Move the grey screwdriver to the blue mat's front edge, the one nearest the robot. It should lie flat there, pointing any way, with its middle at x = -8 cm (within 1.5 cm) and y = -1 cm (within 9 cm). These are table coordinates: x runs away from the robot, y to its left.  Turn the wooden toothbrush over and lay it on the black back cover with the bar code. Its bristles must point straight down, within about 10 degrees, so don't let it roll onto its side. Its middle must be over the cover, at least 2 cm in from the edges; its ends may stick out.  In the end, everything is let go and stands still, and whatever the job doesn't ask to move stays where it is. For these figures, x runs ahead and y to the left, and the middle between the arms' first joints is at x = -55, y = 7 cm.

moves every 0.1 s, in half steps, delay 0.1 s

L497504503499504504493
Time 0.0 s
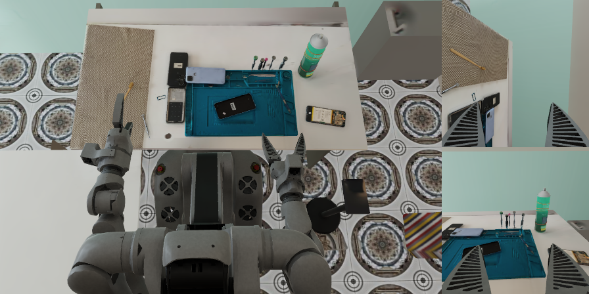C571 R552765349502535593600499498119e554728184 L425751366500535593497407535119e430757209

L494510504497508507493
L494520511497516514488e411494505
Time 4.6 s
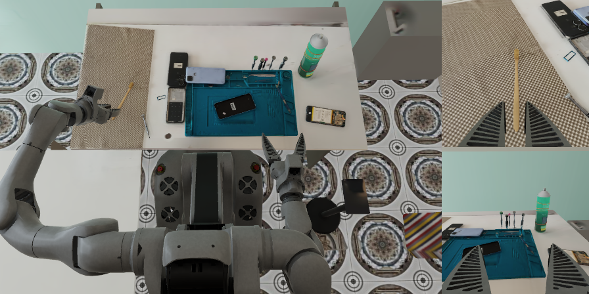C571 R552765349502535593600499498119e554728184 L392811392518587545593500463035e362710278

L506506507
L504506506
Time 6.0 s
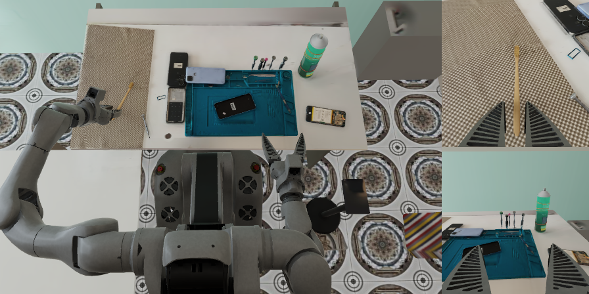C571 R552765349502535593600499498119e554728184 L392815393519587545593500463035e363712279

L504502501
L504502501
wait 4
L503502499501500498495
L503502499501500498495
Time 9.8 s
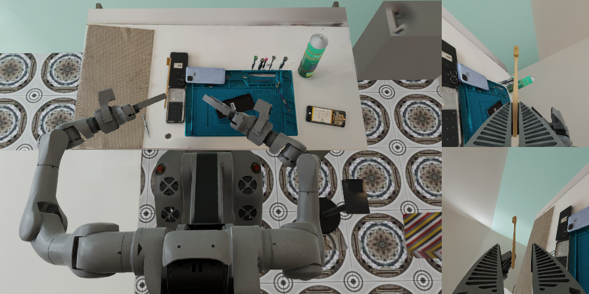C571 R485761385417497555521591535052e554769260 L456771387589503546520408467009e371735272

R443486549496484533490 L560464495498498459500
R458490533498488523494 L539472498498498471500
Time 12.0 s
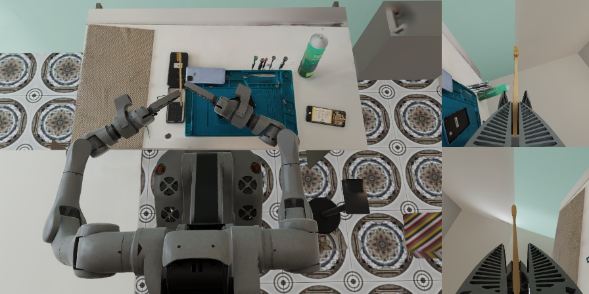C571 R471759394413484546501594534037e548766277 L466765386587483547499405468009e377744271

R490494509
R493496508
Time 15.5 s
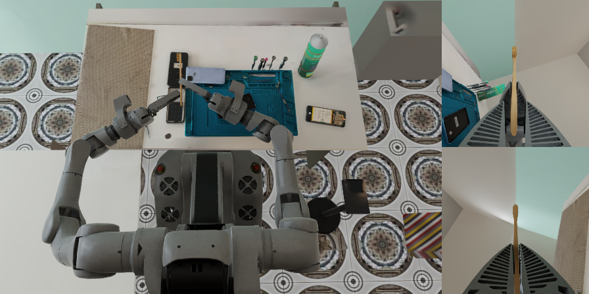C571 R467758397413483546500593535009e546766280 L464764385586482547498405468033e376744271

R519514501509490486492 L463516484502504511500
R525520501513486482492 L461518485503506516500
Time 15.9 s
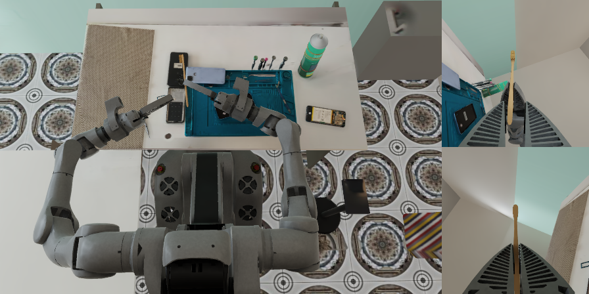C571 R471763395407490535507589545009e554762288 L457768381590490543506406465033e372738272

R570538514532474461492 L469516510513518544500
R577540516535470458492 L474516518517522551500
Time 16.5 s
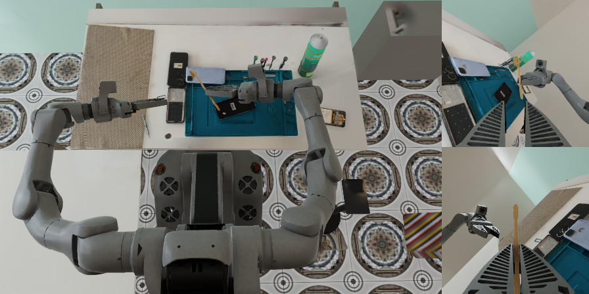C571 R490781394404527504520561577009e568741311 L449777384591534521541426446033e368719288

R587520531542472458492 L478500530522524555500
R590518534544470457492 L480498531523526553500
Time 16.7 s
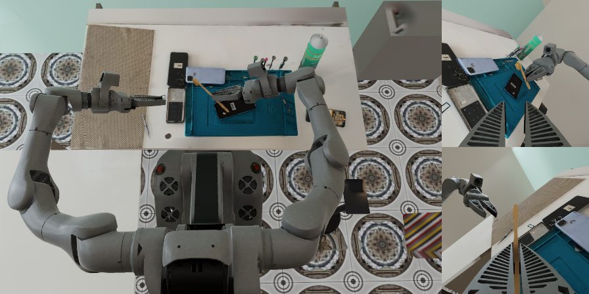C571 R497786394408540498519549585009e572733315 L446780386584551516549439438033e368714293

R590520534545468455492e524414539 L480498531521526553500
R583516536544468457492 L481498533521524553500
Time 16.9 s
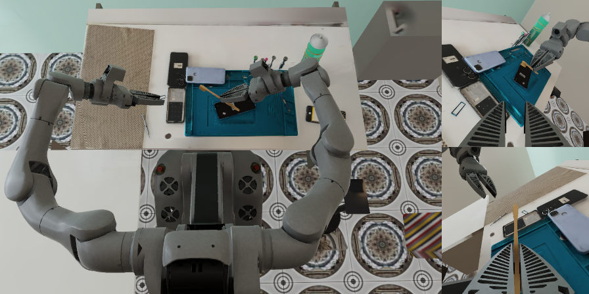C571 R507792395417556494516533593009e575726319 L443782388574566512553453429033e370708298

R567516527540470462492 L485496533523526553500e515434546
R559530514534470461492 L487498529523526553500e519432546
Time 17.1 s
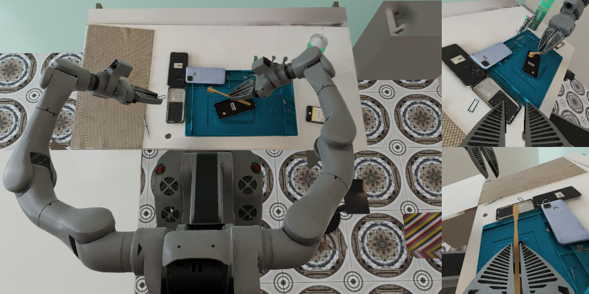C571 R514794398426568495509517598009e577721320 L442785390562578509553467422033e371703303

R550530508527476469492 L476490534524528550500
R540522509522480476492 L479494528522532545500
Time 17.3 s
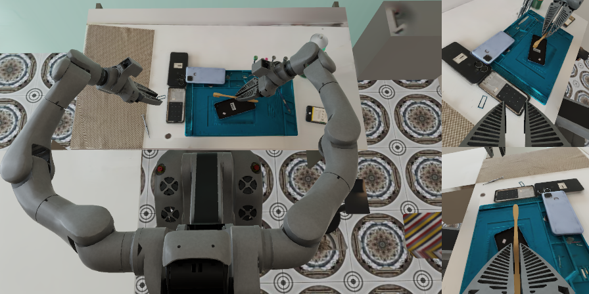C571 R520798398436576495501507600009e579718320 L438785392547588510550483415033e373698307

R529518502515486482492 L485502516518540537500
R516510502511492489492 L489504507518546532500
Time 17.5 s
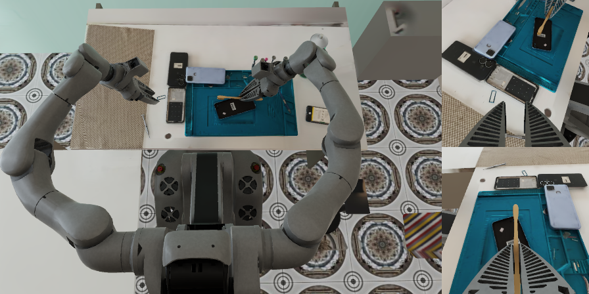C571 R523800399441581497496501600009e581717320 L436787394536593509540494408033e375695310

R508506501505496493492 L488508498515552523500e507456511
R504504500e506484502 L489512489513556518500e503456508
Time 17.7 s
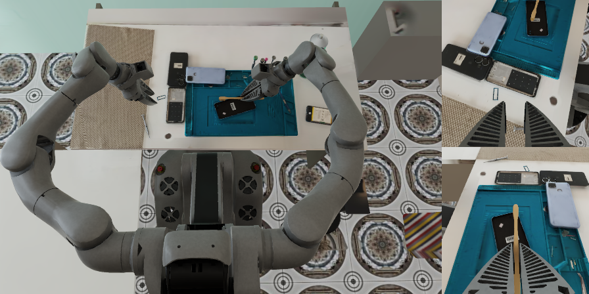C571 R524800399443582498495499600009e582715320 L435790392529596506522500402033e376691312

Re503484503 L479500499514558514505
R495492509 L478506492510560514505
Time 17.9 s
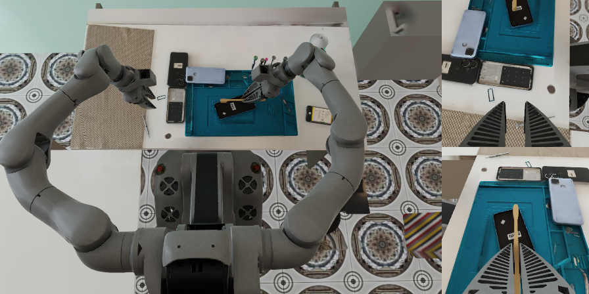C571 R525801398444583497494500600009e582714320 L434790391525597505501505400035e376689312

R494496504 L477518481508562514500
R496500500 L482522480508562514500
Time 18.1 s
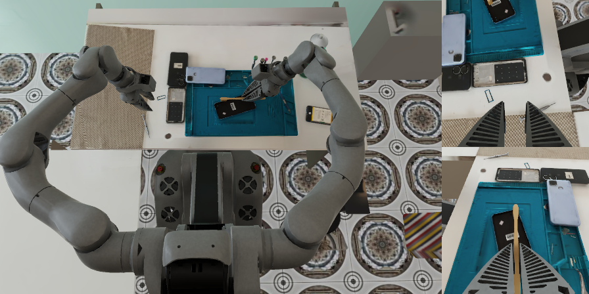C571 R525801399444583497494499600009e582714320 L432792390521598502479507402037e377688312

R496500500 L481524478506560513500e511474511
R496500499 L481524478506560513500e514470514
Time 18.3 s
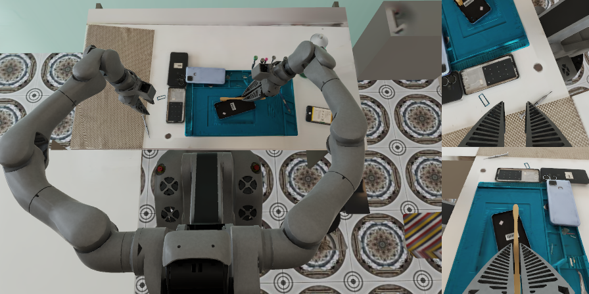C571 R525800399444583497494499600009e582714320 L430798385516599498458505409037e377687313

R494500498 L484504496510562512500
R496502499 L483512489510562514500
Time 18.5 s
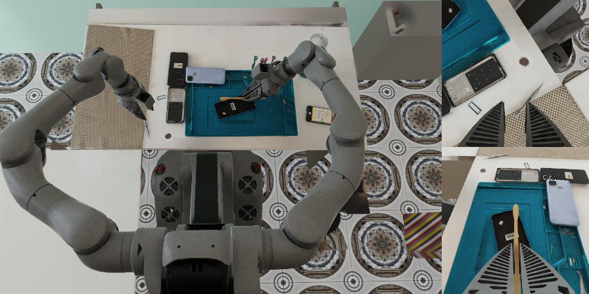C571 R524800399444583497494499600009e582714320 L429798385512599499440506421037e378685314

Re504486501 L484520481506558513500
R496502499e506484502 L484520479505556510500e511480511
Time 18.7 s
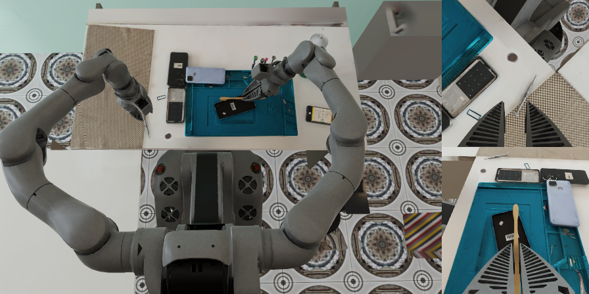C571 R525802398444583496494501600009e582713320 L427800382506600499424504435037e379684315

R493490508 L489516485505546510500e513474511
R494494504 L491500501508538507500
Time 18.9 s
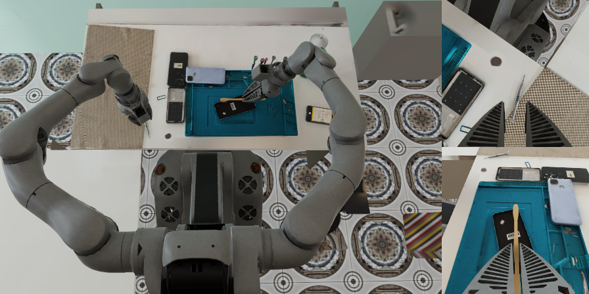C571 R525800399444583497494499600009e583712320 L426803380502600499414501449037e380683316

R496502500 L497500501505526504500
R496502499 L498504495503518503500
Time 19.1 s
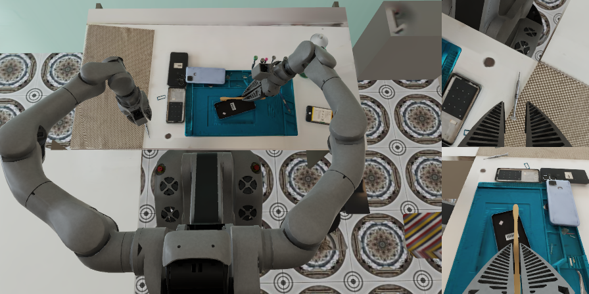C571 R525800399444583498494499600009e583712321 L426804379501600500409501458037e381682316

R494502498 L498502499501510503500e509480505
R495502496 Le509480505
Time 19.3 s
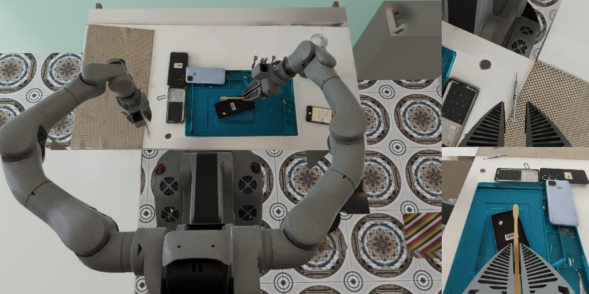C571 R525800399444583498494499600009e583712321 L425805378500600500408499461037e381681317

R497502497 L504488512
R496502499 L503492508
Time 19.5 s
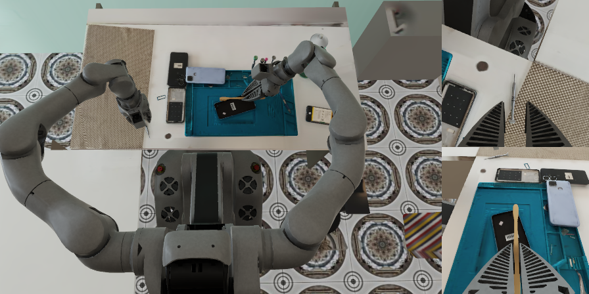C571 R524800399444583497494499600009e583712321 L425804379499600500408500462037e382680317

L503496503
L503496503
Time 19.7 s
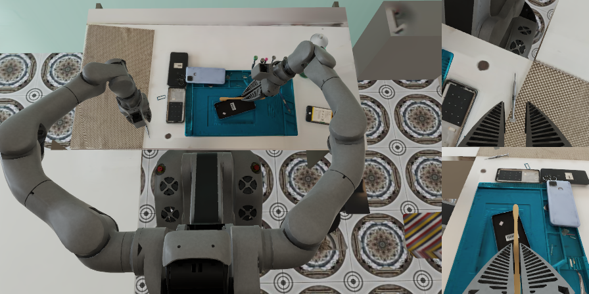C571 R524800399444583497494499600009e583712321 L425804379500600500408500462037e382680317

L503498503
hold
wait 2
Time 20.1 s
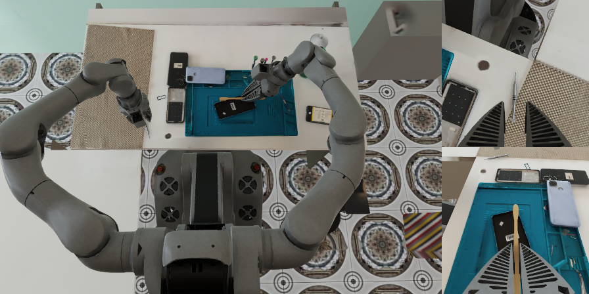C571 R524800399444583497494499600009e582712321 L426804379500600501408500462037e382680317

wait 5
R500512500
R500524500
R498530495500498500492
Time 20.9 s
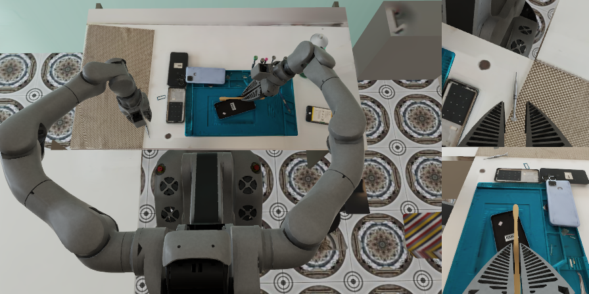C571 R524802399444583498495499600009e582713321 L426804379500600501408500462037e382680317

R498528495
R498522495
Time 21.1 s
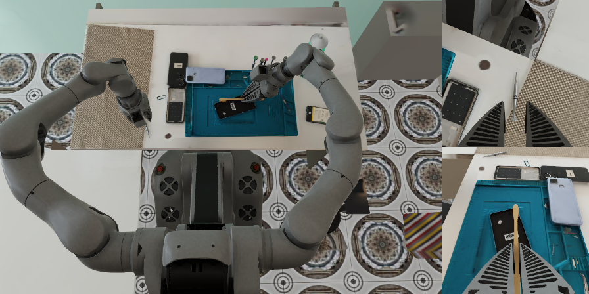C571 R524804399444583498494499600009e581714321 L426804379500600501408500462037e382680317

R500518496
R501516498
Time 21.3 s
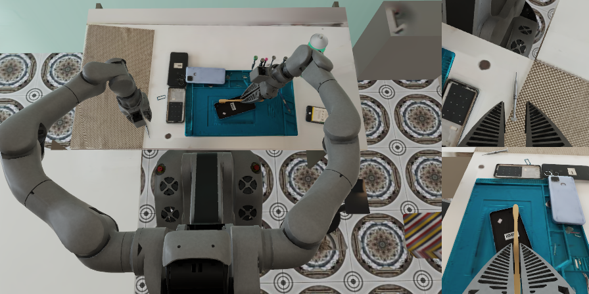C571 R524806399444583497494499600009e580715321 L426804379500600501408500462037e382680317

R501516498
R500512496
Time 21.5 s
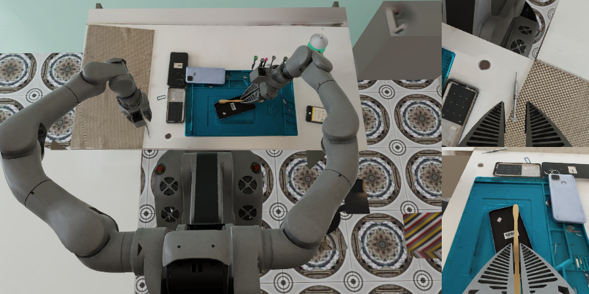C571 R524807399444583497494499600009e579716321 L426804379500600501408500462037e382680317

R500510496
R501510498e492498505
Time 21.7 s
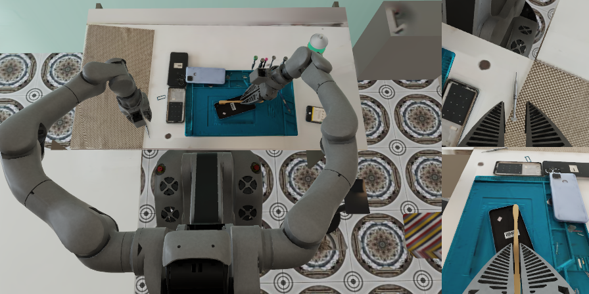C571 R524808399444583497494499600009e579716321 L426804379500600501408500462037e382680317

R500510500e492496505
R498500506
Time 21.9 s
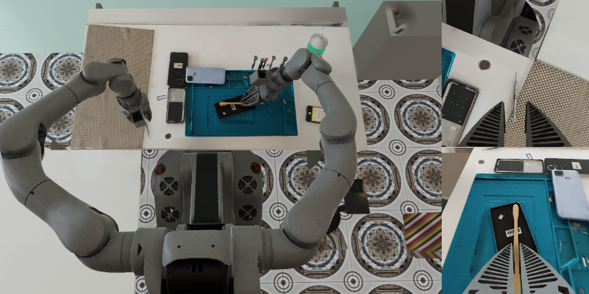C571 R524810398444583497494500600009e579716321 L426804379500600501408500462037e382680317

R497498503502498501520
R498500499500498500520
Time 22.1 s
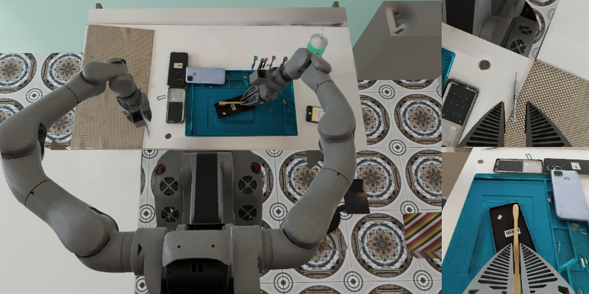C571 R524810399444583497494499600011e578716322 L426804379500600501408500462037e382680317

R500500500500498500517
hold
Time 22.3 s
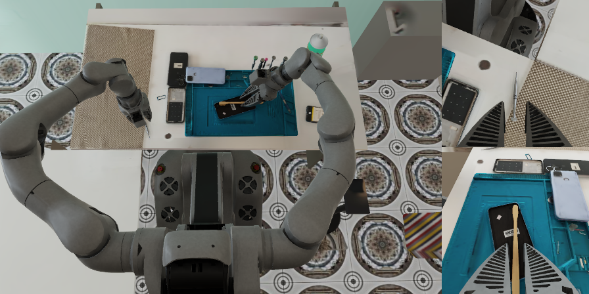C571 R524809399444583497494499600027e578716322 L426804379500600501408500462037e382680317

R500502496
R498502495
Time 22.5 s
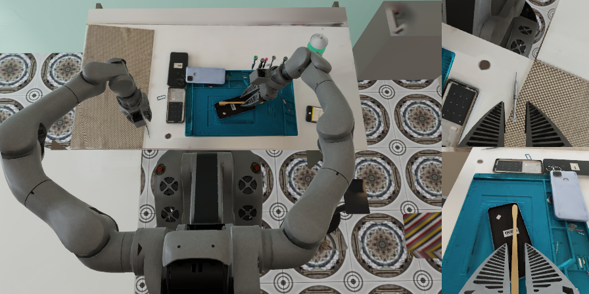C571 R524809399444583497494499600027e578716322 L426804379500600501408500462037e382680317

R498502495
R500502496
R500502496
R498502495
R498502495
R500502496
R500502496
R498502495
R498502495
R500502496
hold
R500502496
R500502496
hold
L499508502
L499516504
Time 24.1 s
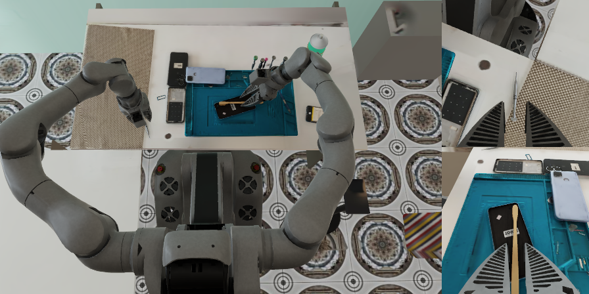C571 R524809399444583497493499600027e578716322 L426804380500600501408500462037e382680317

L497516501500502500500
L496516500e512490509
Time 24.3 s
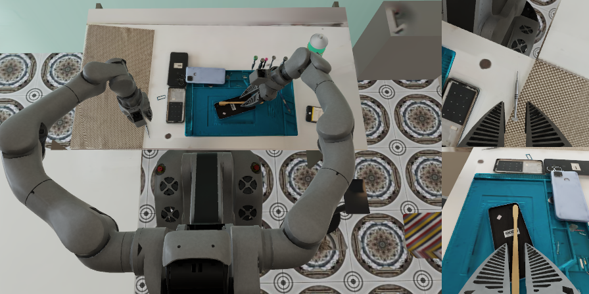C571 R524810399444583497493499600027e578716322 L426805380501600501408501462037e383680318

L496518500500504500500e515486510
L499506513
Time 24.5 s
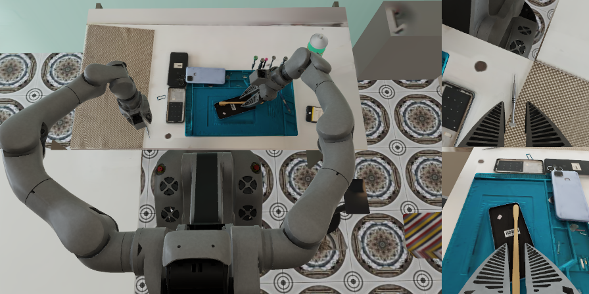C571 R524810399444583497493499600027e578716322 L425808379500600500407500463037e384680319

L501506509502502501495
L496512505501502503495
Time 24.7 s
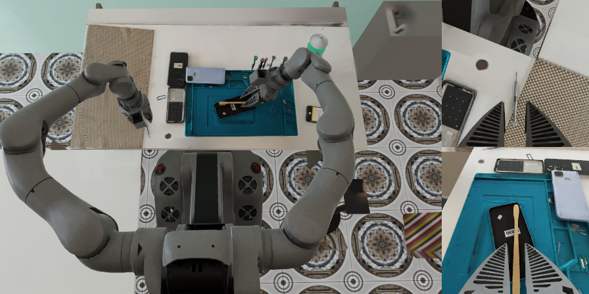C571 R524810399444583497493499600027e578716322 L426808380501600501407501464035e385679319

L497514503
L496514500e512494509
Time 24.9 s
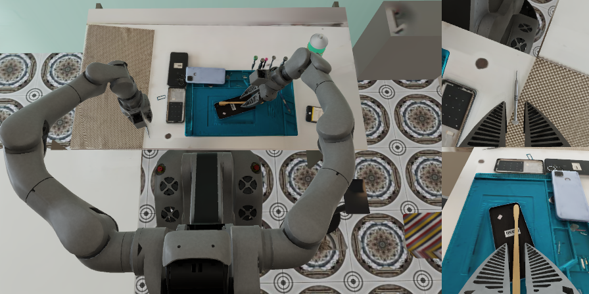C571 R524810399444583497493499600027e578716322 L426809381500600501407501464032e386679320

L496510500e512490507
L501500509
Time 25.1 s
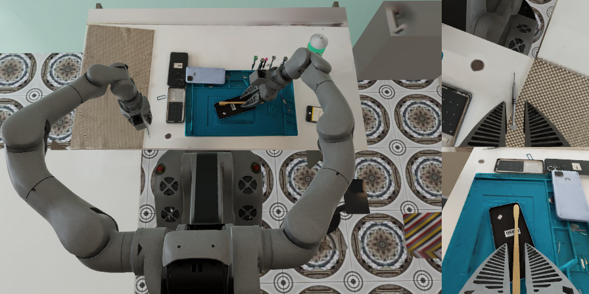C571 R524810399444583497493499600027e578716322 L425811380500600500407500465032e386679321

L502504507
L499510502
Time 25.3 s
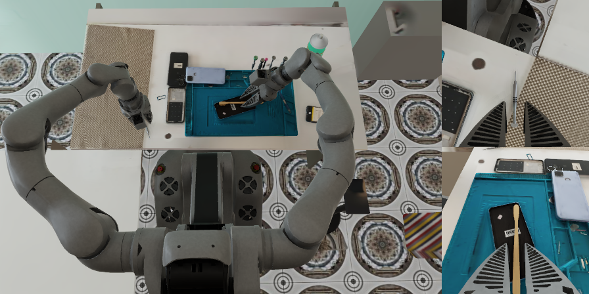C571 R524810399444583497493499600027e578716322 L425811381500600501407501465032e387678321

L497512501
L496510500
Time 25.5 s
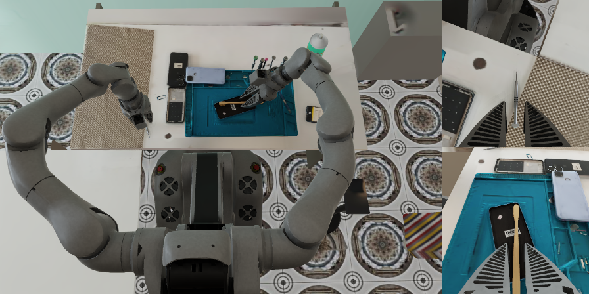C571 R524810399444583497493499600027e578716322 L426812381500600501407501464032e387679321

L496510500
L497512501
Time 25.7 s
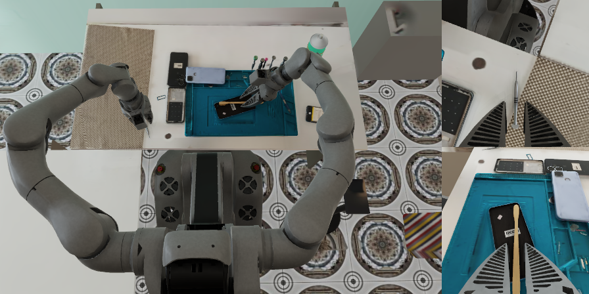C571 R524810399444583497493499600027e578716322 L426812381500600501407501464032e387679321

L496510500e509494505
L496510500e509494505
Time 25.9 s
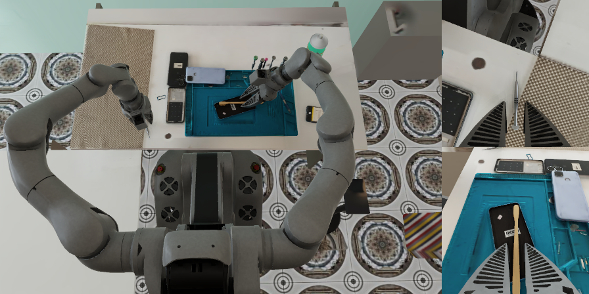C571 R524810399444583497493499600027e578716322 L425814379500600500407500465032e388679322

L501500509
L502504507
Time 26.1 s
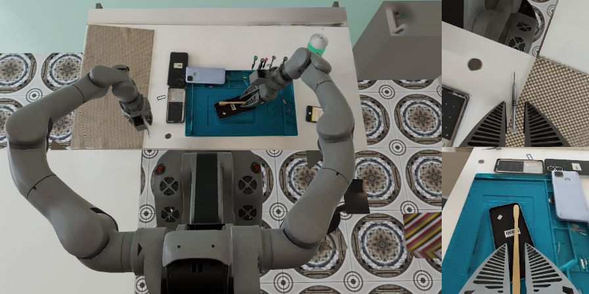C571 R524810399444583497493499600027e578716322 L425814380500600501406500465032e389679322

L500506504
L499506502
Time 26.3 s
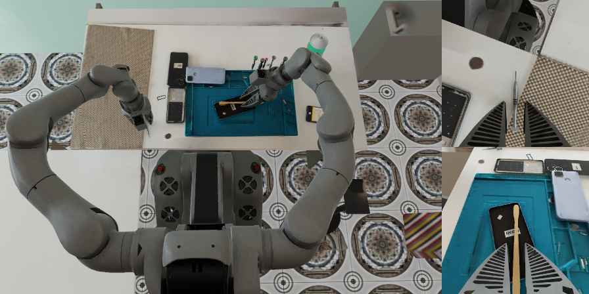C571 R524810399444583497493499600027e578716322 L425814381500600501407500464032e389679322

L498504499
hold
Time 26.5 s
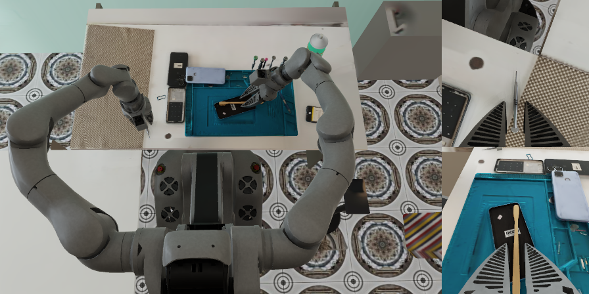C571 R524810399444583497493499600027e578716322 L426814381500600501407501464032e389679322

hold
hold
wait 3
